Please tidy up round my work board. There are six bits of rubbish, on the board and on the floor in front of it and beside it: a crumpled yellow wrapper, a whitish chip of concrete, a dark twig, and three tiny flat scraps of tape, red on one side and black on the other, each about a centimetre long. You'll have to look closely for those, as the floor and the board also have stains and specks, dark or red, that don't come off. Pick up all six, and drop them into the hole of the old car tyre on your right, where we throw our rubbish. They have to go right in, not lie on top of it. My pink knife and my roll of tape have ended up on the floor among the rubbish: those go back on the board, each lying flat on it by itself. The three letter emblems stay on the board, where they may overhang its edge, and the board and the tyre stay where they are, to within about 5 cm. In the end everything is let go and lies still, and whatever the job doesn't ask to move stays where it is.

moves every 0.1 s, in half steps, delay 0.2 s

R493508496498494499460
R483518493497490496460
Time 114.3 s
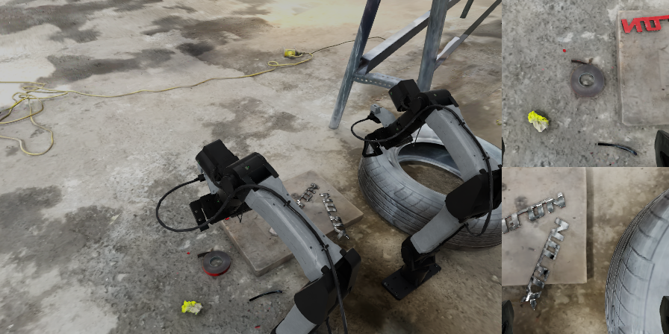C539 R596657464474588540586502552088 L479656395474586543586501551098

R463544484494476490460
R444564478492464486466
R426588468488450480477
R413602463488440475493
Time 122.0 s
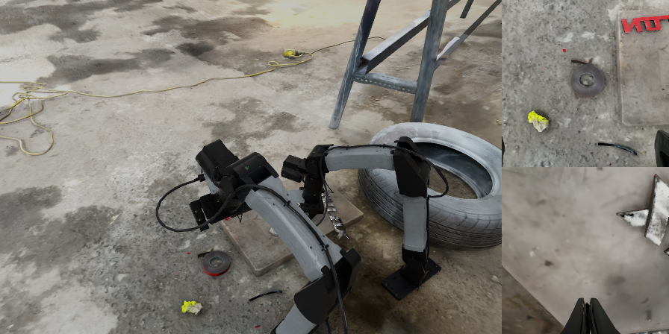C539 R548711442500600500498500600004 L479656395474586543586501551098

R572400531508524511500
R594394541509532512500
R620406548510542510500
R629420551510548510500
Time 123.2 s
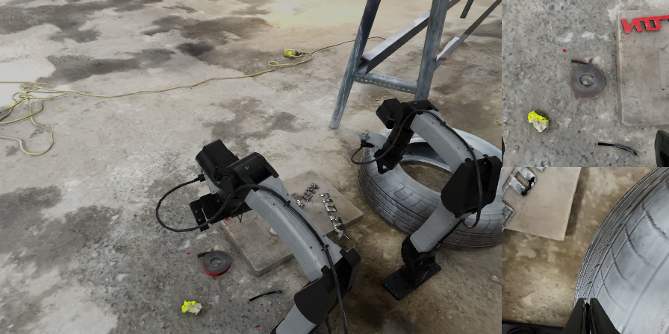C539 R614675463497598521580490559004 L479656395474586543586501551098

R659502556510564499500
R660512561508560498500
R660524559504552497500
R660530559504548497500
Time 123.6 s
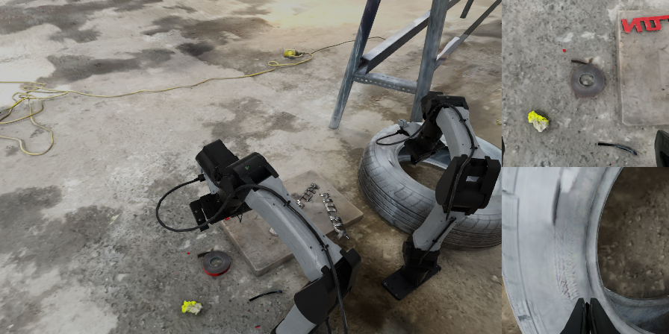C539 R642673472508596528596485523004 L479656395474586543586501551098

R643536552504538497500
R626540545504532497500
R587538532500520500500
R560534524498514499500
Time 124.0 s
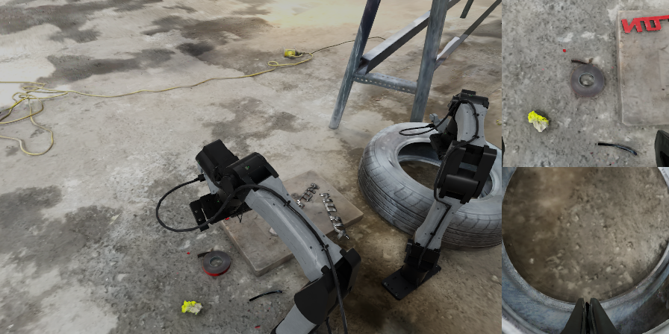C539 R665676479516594530599483500004 L479656395474586543586501551098

R534526517497506501520
R521520512497504501520
R515518510497504501511
R513520509
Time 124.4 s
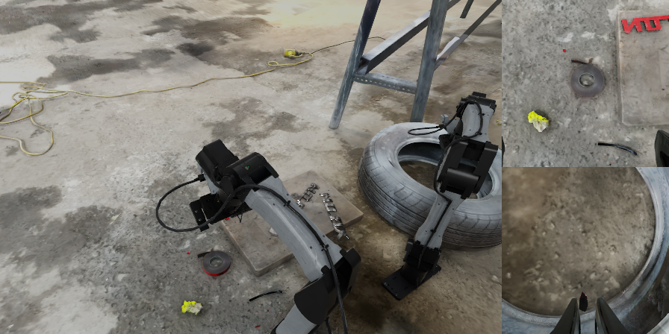C539 R669678481517594530598483497023 L479656395474586543586501551098

R513520509
R513520509
R510516508
R507510504
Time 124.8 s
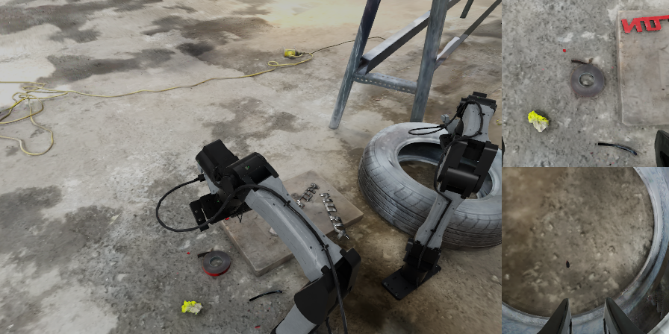C539 R670679481517594529599483497023 L479656395474586543586501551098

R504502502
hold
hold
hold
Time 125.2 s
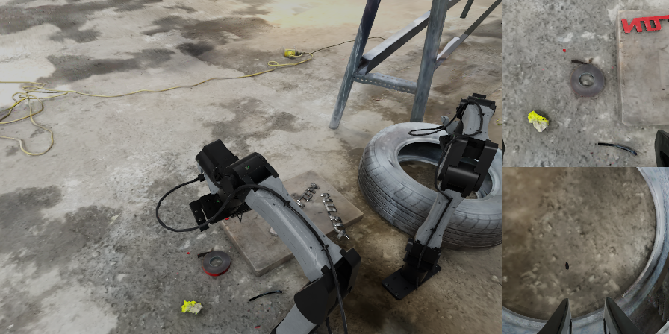C539 R670680482517594529599484496023 L479656395474586543586501551098

R494492494
R485482490499500502500
R453468469496496503500
R421458452495492504500
R382456432498484504500
R355456415500478504500
R339482399494470506500
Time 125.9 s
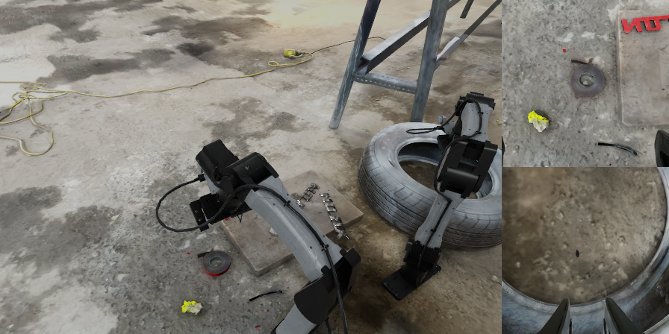C539 R661675477514595527599486500023 L479656395474586543586501551098

R338506397489466508500
R341526399484456507500
R345536396484448505500
R348542395483436502500
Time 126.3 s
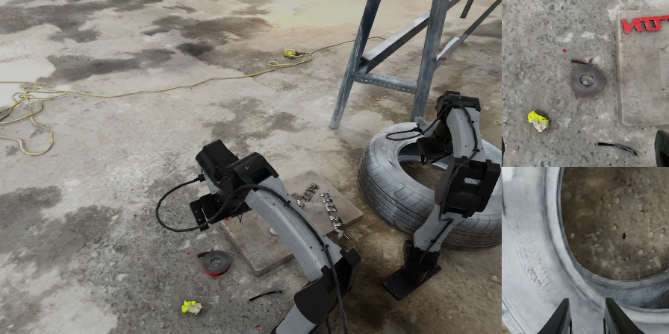C539 R630672460503596527596489527023 L479656395474586543586501551098

R351546393483428502500
R359554392483422498500
R363560392482416495500
R367566394483418493500
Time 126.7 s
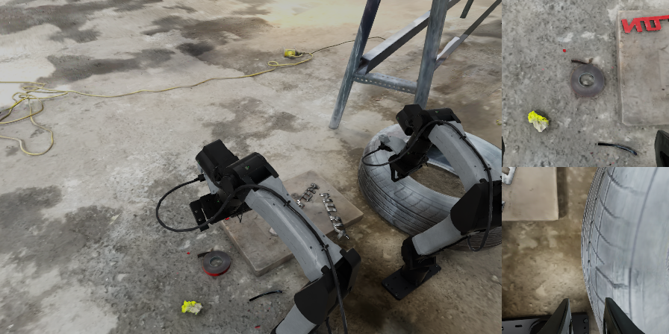C539 R606677447492597521577492563023 L479656395474586543586501551098

R370570401487420491500
R373580403486430488500
R380590404486438483500
R388598406488450480500
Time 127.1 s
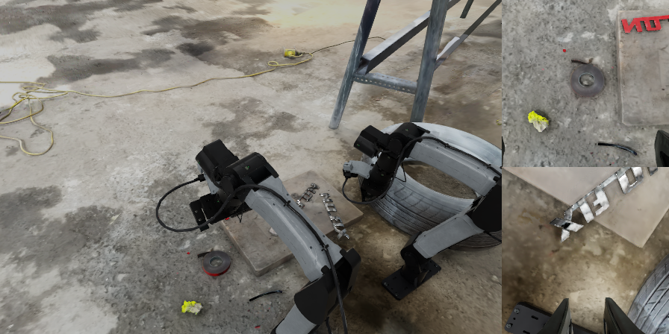C539 R579685431486598510536495593023 L479656395474586543586501551098

R395604410490456481500
R405616415493468480500
R414626420495476481500
R441626433495486479500
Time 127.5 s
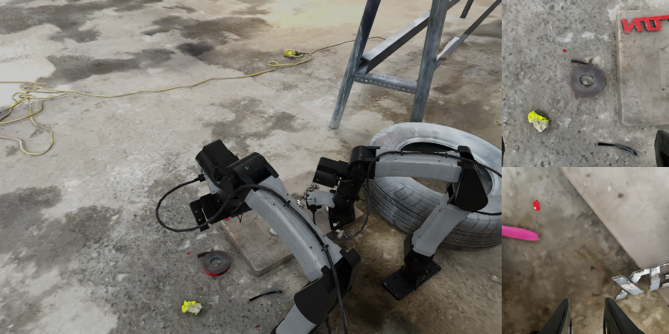C539 R553703416490599502505498600023 L479656395474586543586501551098

R465620448497492480500
R492590466497496485500
R509568475499498486500
R520542484500500488500
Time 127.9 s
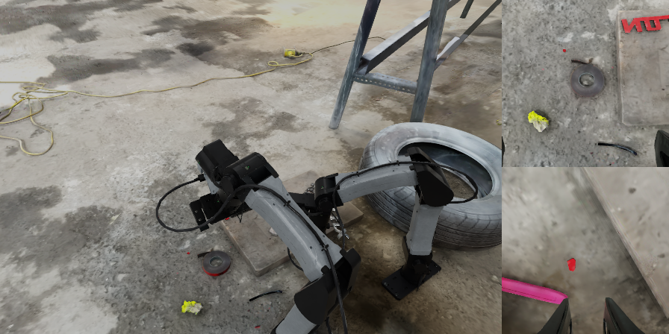C539 R542719409495600501499499600023 L479656395474586543586501551098

R523528488499500490500
R526520489499498490500
R525518488500498491500
R525518488500498491500
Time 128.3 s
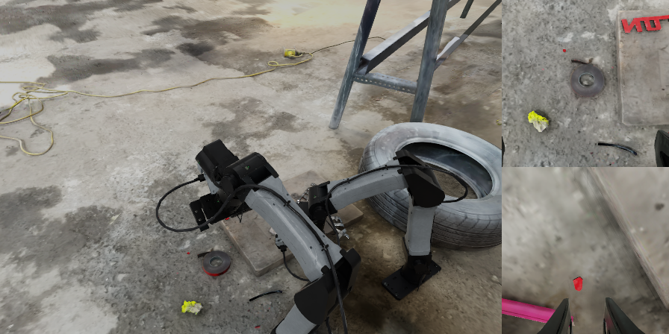C539 R542722409496600501500500600023 L479656395474586543586501551098

R525518488500498491500
R520514493499498493500
R513508498
R507504499
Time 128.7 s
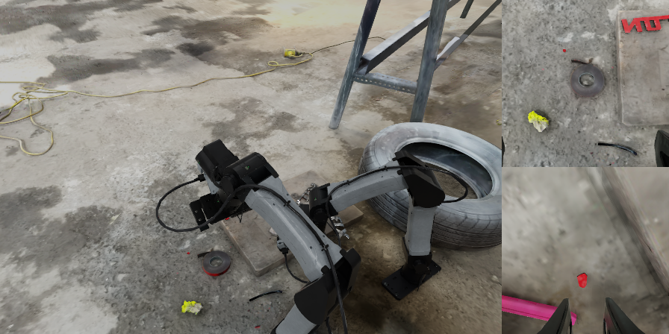C539 R544724407499600500500500600023 L479656395474586543586501551098

R504502500
hold
hold
hold
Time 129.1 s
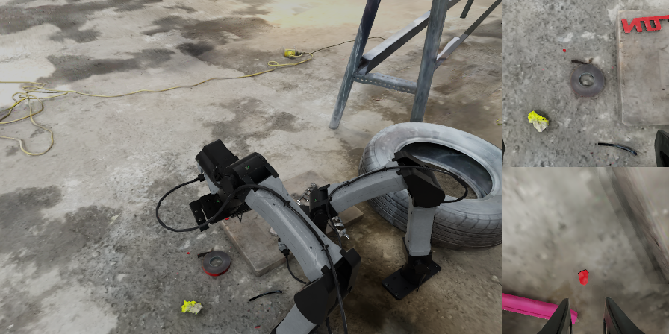C539 R544724407500600500500500600023 L479656395474586543586501551098

R504512497
R506524494
R500536496
R495540497
R500536500
R506528501
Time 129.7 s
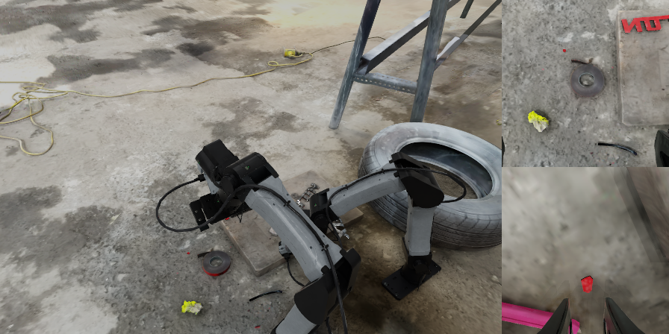C539 R545729407500600500499500600023 L479656395474586543586501551098

R507518499
R504512500
R504512500
R504514500
